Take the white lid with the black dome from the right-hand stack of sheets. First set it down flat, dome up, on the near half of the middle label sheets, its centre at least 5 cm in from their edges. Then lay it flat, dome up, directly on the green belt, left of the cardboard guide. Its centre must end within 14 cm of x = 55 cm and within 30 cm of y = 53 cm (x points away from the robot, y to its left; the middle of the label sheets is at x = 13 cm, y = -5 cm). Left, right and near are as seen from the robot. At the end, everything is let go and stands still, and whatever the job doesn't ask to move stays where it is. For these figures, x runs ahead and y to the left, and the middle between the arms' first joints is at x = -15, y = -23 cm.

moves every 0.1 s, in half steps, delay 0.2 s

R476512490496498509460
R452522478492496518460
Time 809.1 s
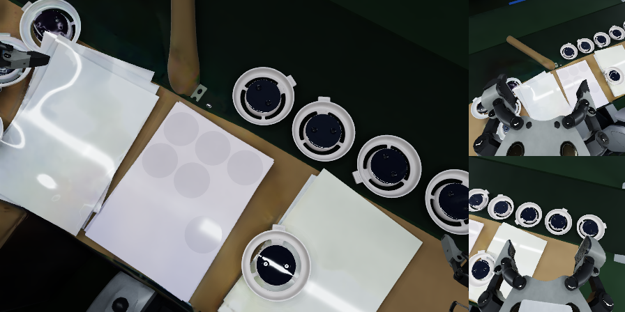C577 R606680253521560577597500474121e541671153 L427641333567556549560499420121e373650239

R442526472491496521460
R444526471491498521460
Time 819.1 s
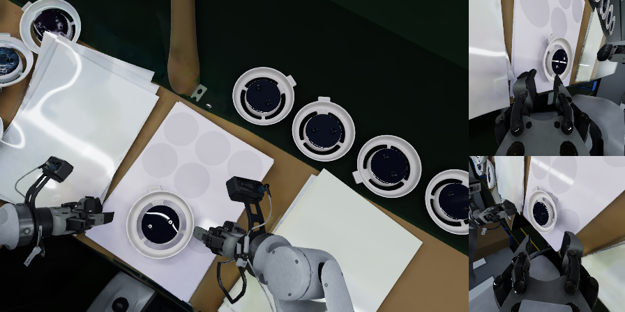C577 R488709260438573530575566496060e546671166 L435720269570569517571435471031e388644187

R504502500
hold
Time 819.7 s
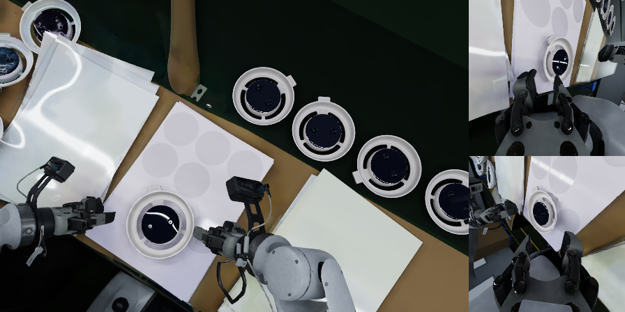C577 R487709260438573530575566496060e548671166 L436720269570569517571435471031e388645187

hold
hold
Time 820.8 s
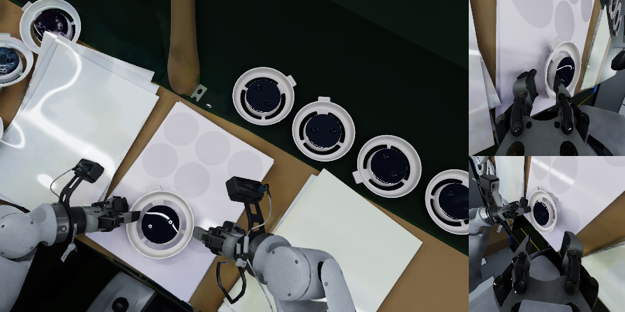C577 R487709260438572530575566496060e549670166 L446732271570569517571435471024e395652191

L498500501500500500494
L498498501500500500494
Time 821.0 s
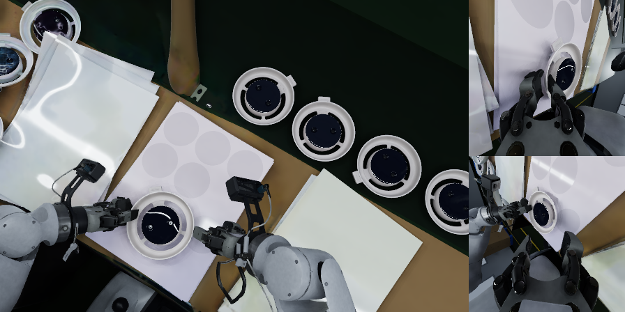C577 R487709260438572530575566496060e549670166 L447732271571569517570435472007e395652191

L500498500500500500494
L500480500
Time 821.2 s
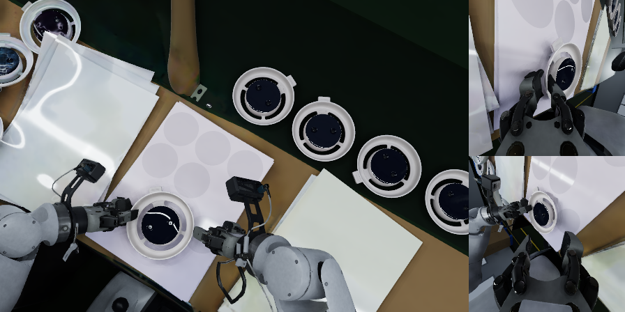C577 R487709260438572530575566496060e549670166 L447732271571569517570435472007e395652191

L498462501
L496446514
L494438526
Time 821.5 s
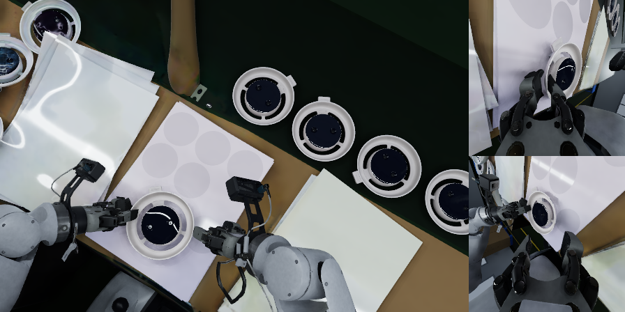C577 R487709260438572530575566496060e549670166 L447730271571569517570435472007e394652190

L494458523
L496486509
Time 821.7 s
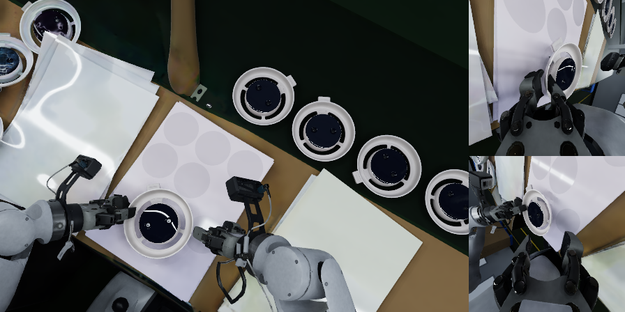C577 R487709260438572530575566496060e549670166 L447724272571568517570434473007e393651190

hold
hold
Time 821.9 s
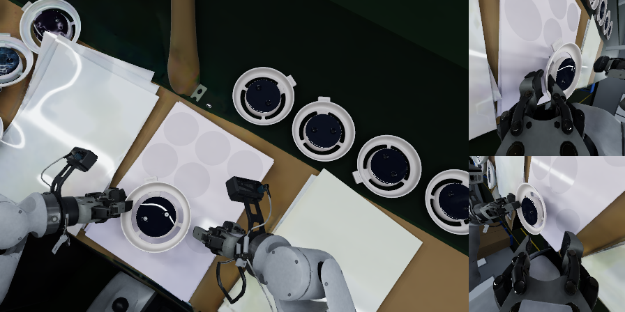C577 R487709260438572530575566496060e549670166 L446721274571568518570435472007e392650190

hold
L495496528499490503494
L489490556499478503494
L492484573503474501494
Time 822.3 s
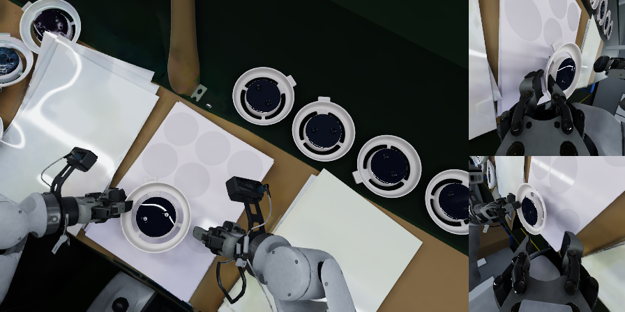C577 R487709260438572530575566496060e549670166 L446721275570569518571435473007e393651191

L493484572502474499494
L493484572502474499494
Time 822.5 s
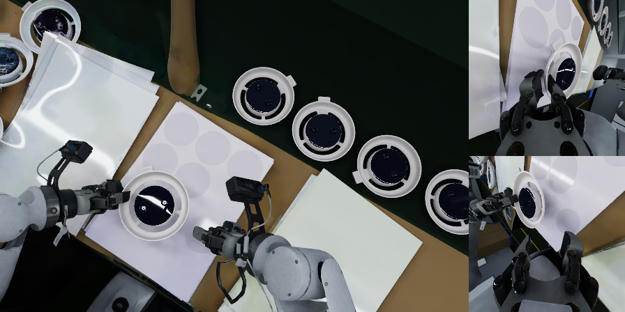C577 R487709260438572530575566496060e549670166 L444720281568570523574436480007e394652192

L492486575503472501494
L492488573501472502495
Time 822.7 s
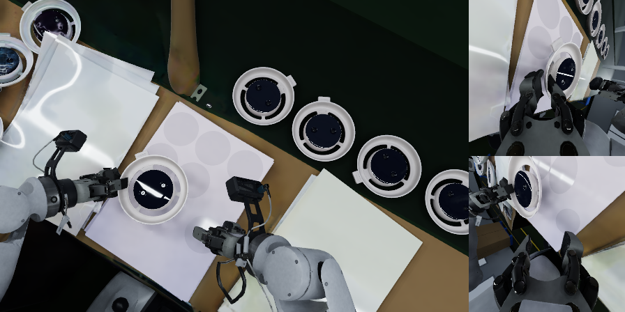C577 R487709260438572530575566496060e549670166 L443719288565570529575436487007e396654194

L493486572502474499494
L494486574502474499494
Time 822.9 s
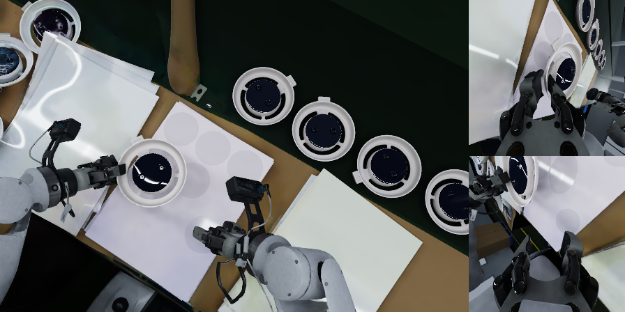C577 R487709260438572530575566496060e549670166 L442718295561571536577436495007e398657196

L492490573501472502494
L492488573503474501494
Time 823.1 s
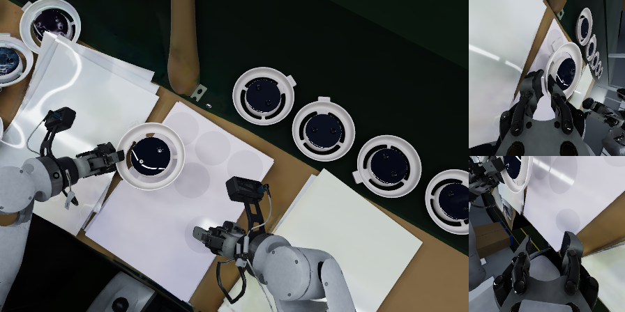C577 R487709260438572530575566496060e549670166 L441717302557571541577436502007e401659198

L493490572502474499495
L492492573500474500494
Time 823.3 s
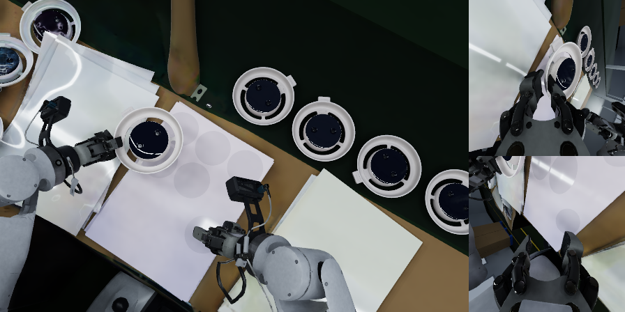C577 R487709260438572530575566496060e549670166 L440716309552571547577437510007e403661202

L493492572500474500494
L492490573503472501494
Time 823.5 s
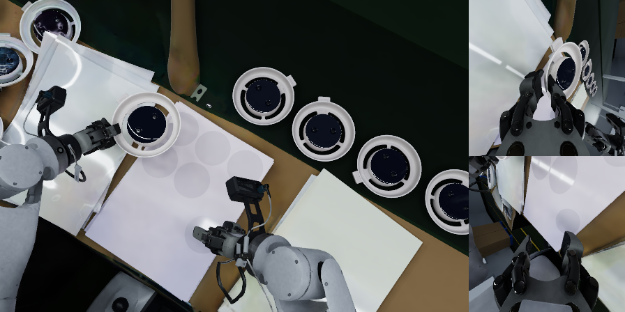C577 R487709260438572530575566496060e549670166 L439716316547571552576437517007e406663205

L493492572503472501495
L495494571500474500494
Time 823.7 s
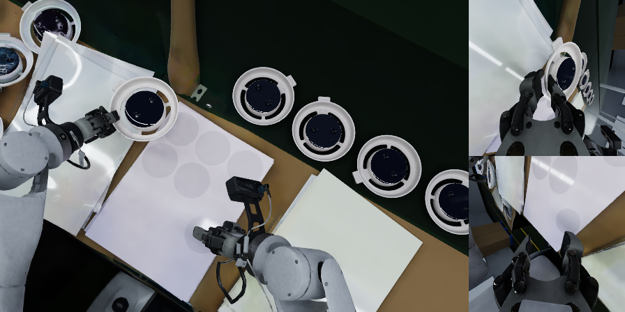C577 R487709260438572530575566496060e549670166 L437715324542572556574438525007e408665209

L493496572500474500494
L494496574502474499495
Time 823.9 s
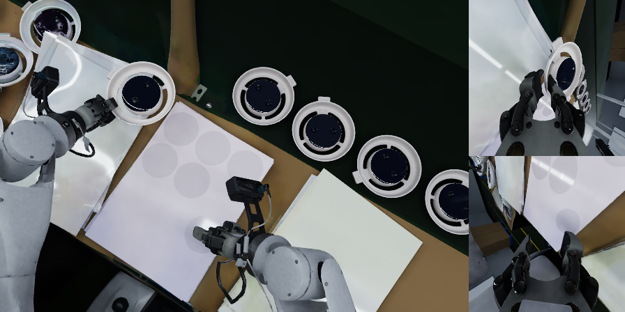C577 R487709260438572530575566496060e549670166 L436715330535572560572438532007e412667213

L494496574500474500495
L493498572500474500495
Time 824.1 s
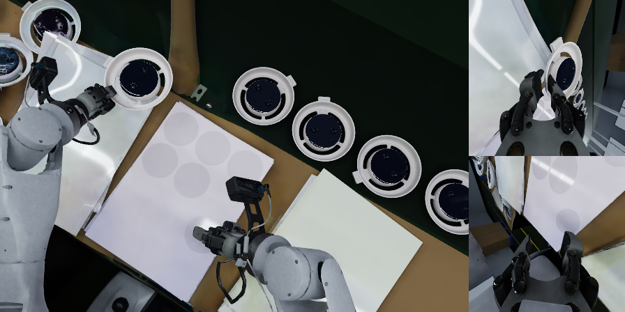C577 R487709260438572530575566496060e549670166 L435714338529572563569439539007e415669219

L494498574503474501494
L493502572501474502494
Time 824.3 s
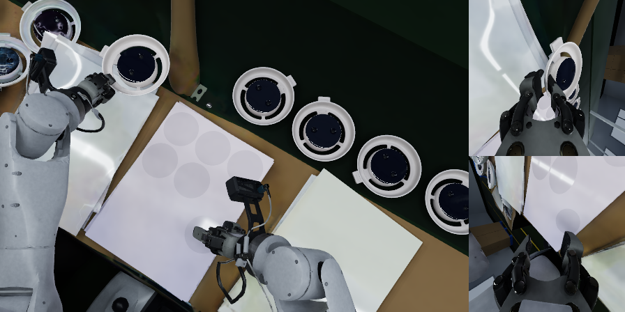C577 R487709260438572530575566496060e549670166 L434715345523573565565439546007e418669224

L495506571500474500494
L493508572500474500494
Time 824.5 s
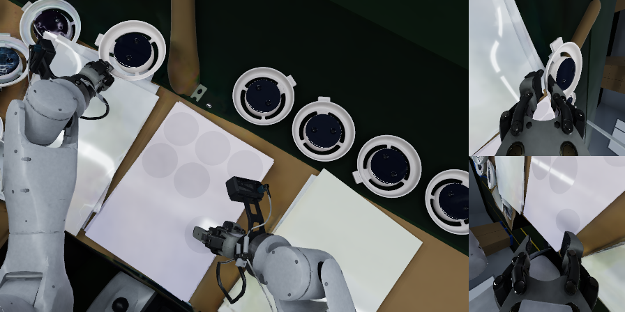C577 R487709260438572530575566496060e549670166 L433715352516573567561439551006e422670230

L494510569500474500494
L496514568500474500495
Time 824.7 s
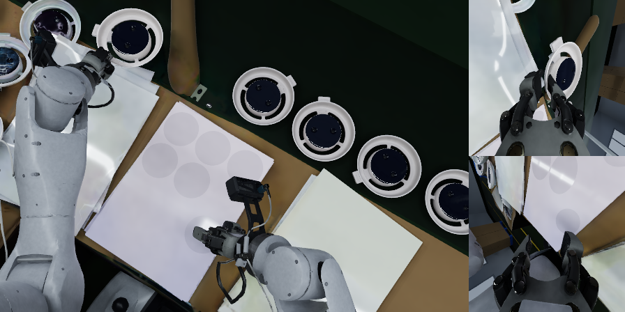C577 R487709260438572530575566496060e549670166 L431716359509573568556440557006e426669236

L496518568500474500494
L497526563500474500495
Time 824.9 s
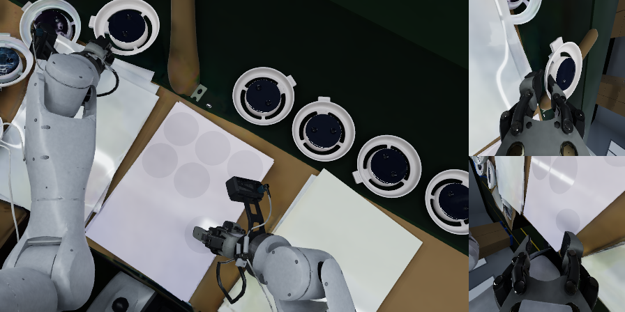C577 R487709260438572530575566496060e549670166 L430717366502573569550440562006e430668243

L498532560500474500495
L500544550499478498495
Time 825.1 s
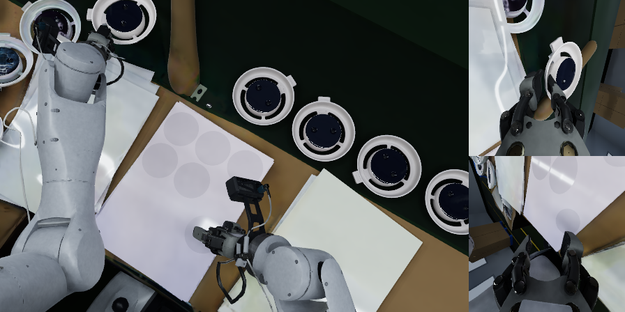C577 R487709260438572530575566496060e549670166 L429720372494573569544440567006e434666249

L500550546499482498495
L497552529499490498494
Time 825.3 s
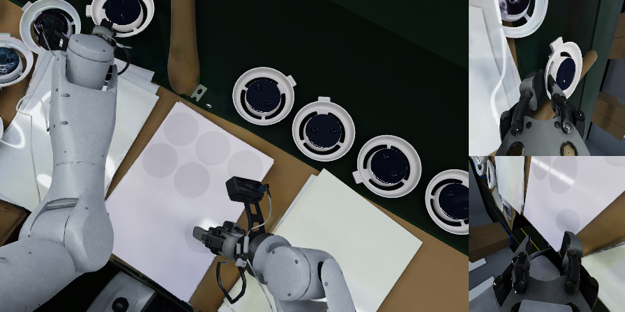C577 R487709260438572530575566496060e549670166 L428724378488572568538440571006e437663256

L501548515
L498536505
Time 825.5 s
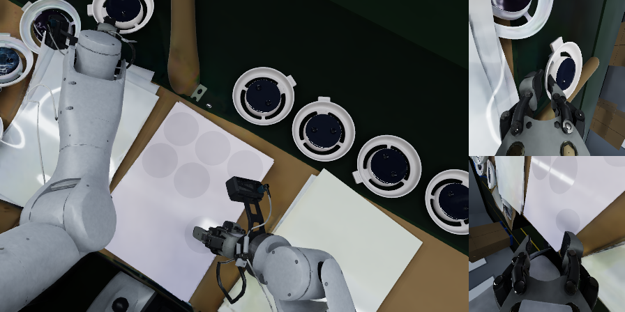C577 R487709260438572530575566496060e549670166 L428729382485573567534440572006e438660263

L499522503
L499504503501500502521
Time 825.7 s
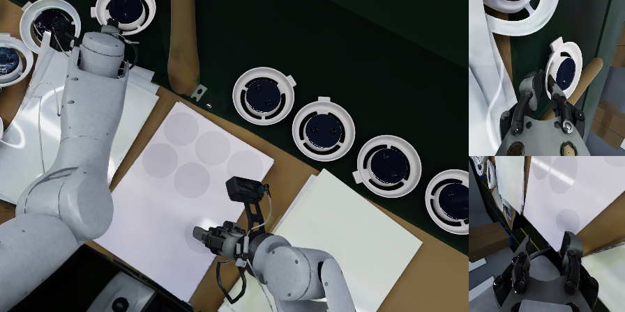C577 R487709260438572530575566496060e549670166 L428734383485573567534440573006e437658266

L498496501501500502521
L501486490500500500516
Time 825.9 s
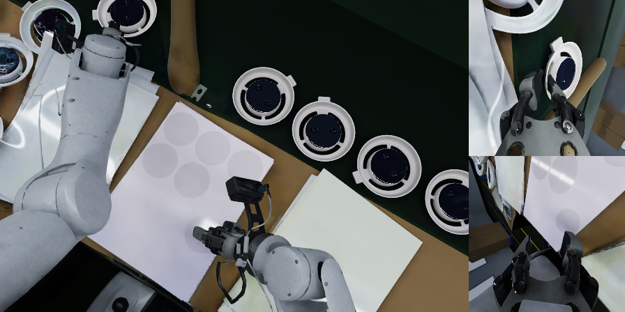C577 R487709260438572530575566496060e549670166 L428736383485573567534441573008e437657267

L507480480
L513456461500502500509
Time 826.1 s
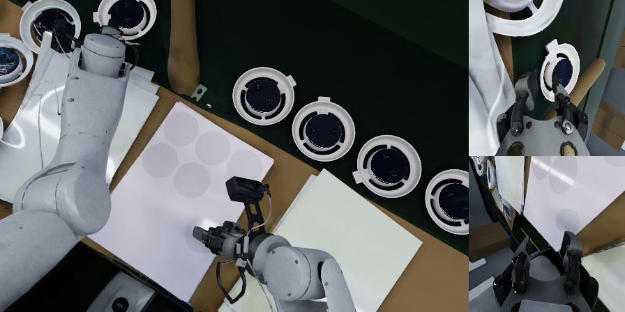C577 R487709260438572530575566496060e549670166 L428735383484573567533440573025e437658266

L514430449501502502509
L511404453503500501531
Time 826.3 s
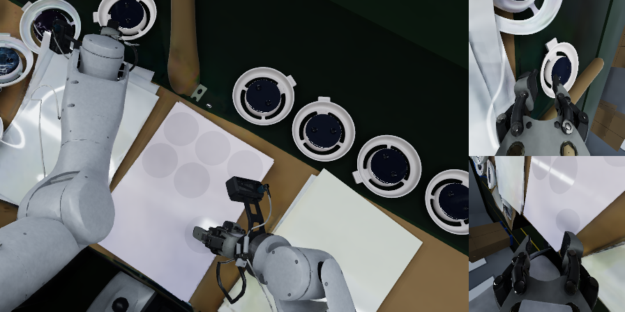C577 R487709260438572530575566496060e549670166 L428732380485573566533441573028e438660262

L511392462503500501526
L507430483503500501516
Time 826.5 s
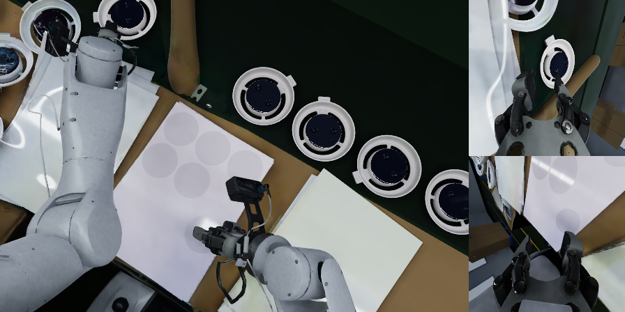C577 R487709260438572530575566496060e549670166 L429724375485574566534441574039e440663255

L505476497e511500492
L503504496
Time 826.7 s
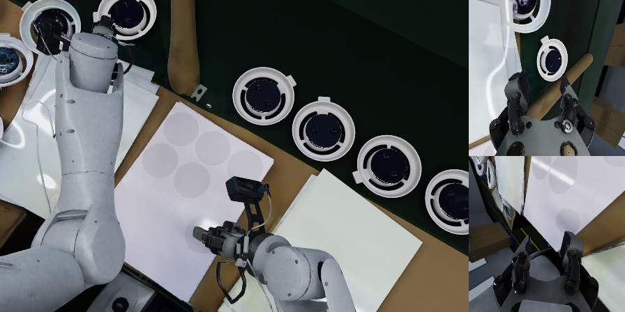C577 R487709260438572530575566496060e549670166 L430714372484573567533440573059e441664250

L504502498
L504500498
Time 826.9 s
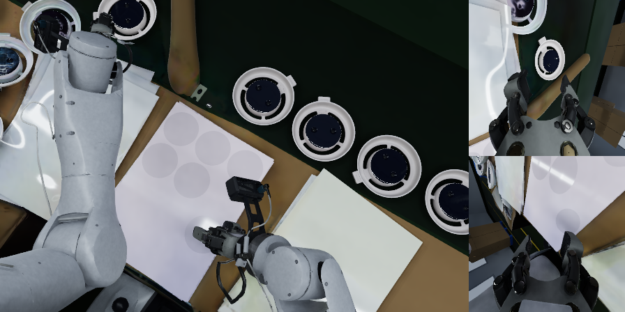C577 R487709260438572530575566496060e549670166 L430713372484573567534440573060e442664249

L504500498
hold
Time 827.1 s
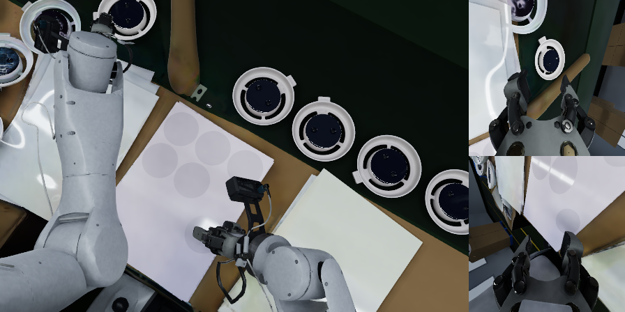C577 R487709260438572530575566496060e549670166 L430713372484573567534440573060e442664249

hold
hold
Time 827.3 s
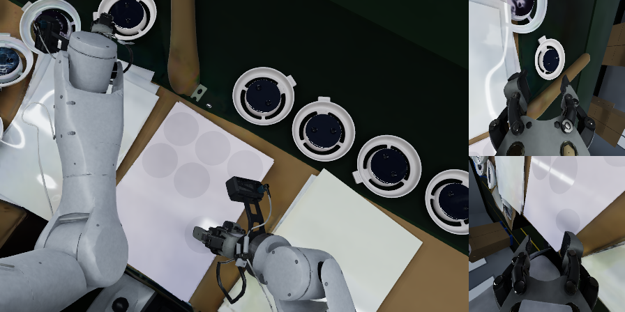C577 R487709260438572530575566496060e549670166 L430713371484573567534440573060e443664249

hold
hold
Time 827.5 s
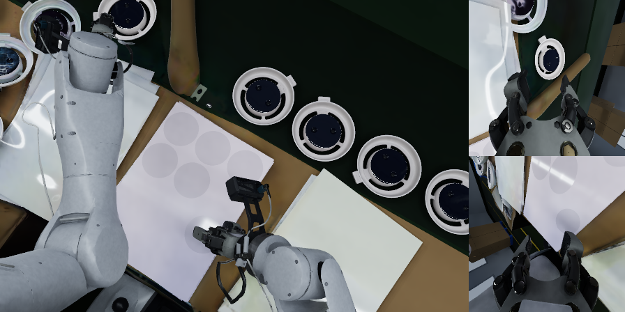C577 R487709260438572530575566496060e549670166 L430713371484573567534440573060e443664249

hold
hold
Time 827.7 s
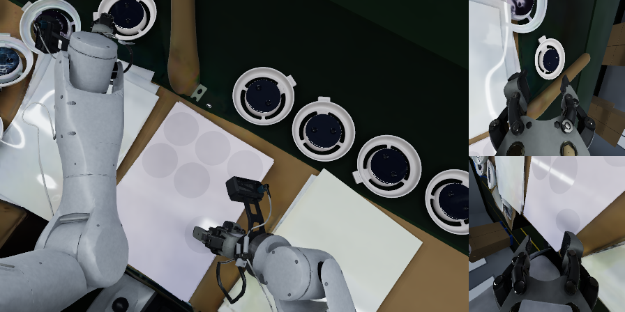C577 R487709260438572530575566496060e549670166 L431713371484573567534440573060e443664249

hold
hold
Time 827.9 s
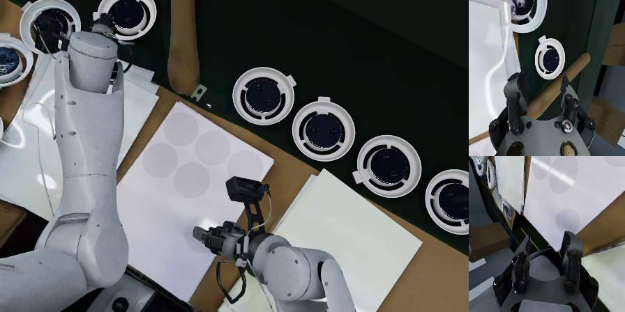C577 R487709260438572530575566496060e549670166 L431713371484573567534440573060e443664249

hold
hold
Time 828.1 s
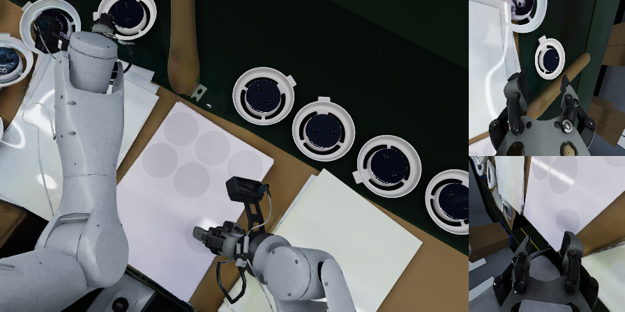C577 R487709260438572530575566496060e549670166 L431713371484573567534440573060e443664249

hold
hold
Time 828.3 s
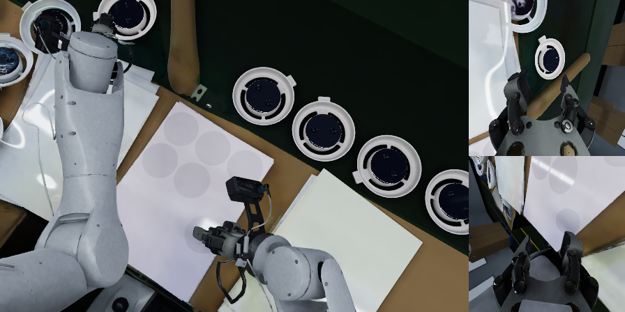C577 R487709260438572530575566496060e549670166 L431713371484573567534440573060e443664249

hold
hold
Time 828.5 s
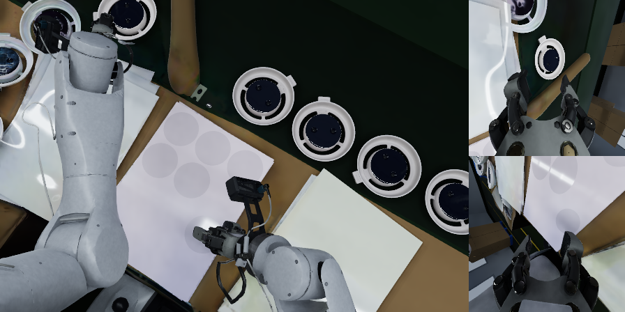C577 R487709260438572530575566496060e549670166 L431713371484573567534440573060e443664249

done
